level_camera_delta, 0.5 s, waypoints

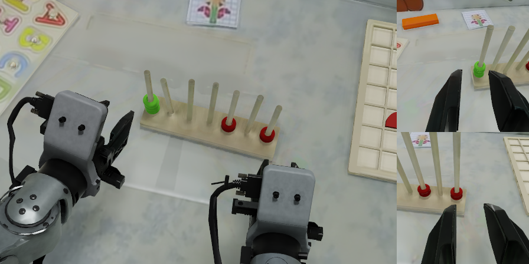R 93 644 195, 13 42 90, 99 1 -15, 25. L -93 617 253, 39 42 82, 90 0 -43, 26. Camera 711, 0 94 35, 100 0 0

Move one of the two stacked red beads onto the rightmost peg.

R451524530500503498499 L485506489501484500499
